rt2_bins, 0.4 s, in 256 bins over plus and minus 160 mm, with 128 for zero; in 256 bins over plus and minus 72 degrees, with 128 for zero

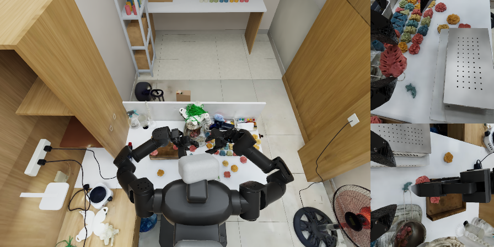R 404 -77 226, 6 63 -77, 100 -2 6, 69. L 411 5 178, 7 -44 -89, -11 89 -45, 59. Camera -144 30 1395, 53 3 -85, 2 -100 -2

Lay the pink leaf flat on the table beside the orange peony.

0 128 128 128 128 128 128 62 125 95 132 122 124 115 153
